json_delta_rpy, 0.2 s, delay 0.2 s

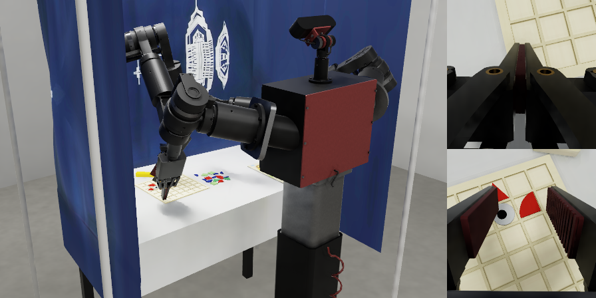R 619 149 49, 28 50 -82, 92 -37 9, 44. L 489 194 23, 45 -10 -89, -22 -97 -1, 0. Camera -997 1147 850, 72 -60 -34, -64 -77 0

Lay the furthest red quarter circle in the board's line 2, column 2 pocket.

{"right": {"position": {"x": -0.1, "y": -0.8, "z": 0.3}, "grip": 0.53}}
